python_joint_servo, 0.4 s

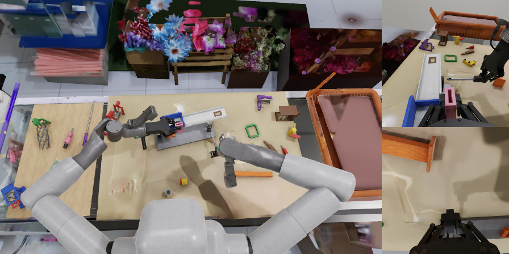R joints 115 54 -116 -120 -19 -34 61, 374 -164 68, 25 6 -97, -22 97 1, 12. L joints -81 54 90 -95 -80 9 -38, 470 3 164, 18 -95 -26, -97 -21 11, 16. Camera 41 -40 1125, 40 -1 -92, -3 -100 -1
right.servo_j([2.008, 0.951, -2.024, -2.101, -0.333, -0.597, 1.073])
right.gripper.move(0.012)
left.servo_j([-1.411, 0.940, 1.565, -1.650, -1.403, 0.164, -0.658])
left.gripper.move(0.016)

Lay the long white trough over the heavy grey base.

right.gripper.move(0.000)
left.servo_j([-1.401, 0.936, 1.570, -1.644, -1.398, 0.155, -0.659])
left.gripper.move(0.000)
